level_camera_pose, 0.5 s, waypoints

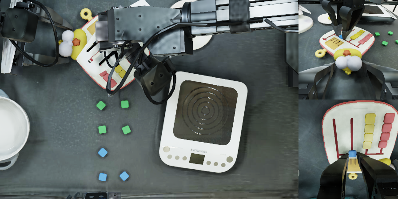R 27 849 107, -2 100 2, -75 0 -67, 13. L -60 867 102, 87 47 -15, -15 -5 -99, 53. Camera 884, 11 99 0, 99 -11 0
R507712277498600502425500433013 L485717276587547485485495401053

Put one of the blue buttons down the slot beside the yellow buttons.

R508712274497600501426498433000 L485717276587547485485495401014
